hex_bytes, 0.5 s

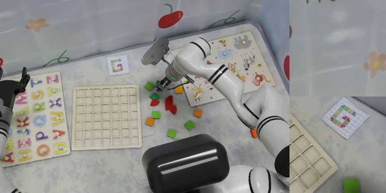R 61 1176 522, -21 96 16, 61 0 79, 24. L -378 991 473, -1 27 96, 100 1 1, 64. Camera 1212, 0 93 37, 100 0 0

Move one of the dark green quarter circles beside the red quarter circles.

7177307BA6D27FAC6EB1A800800800800800800000
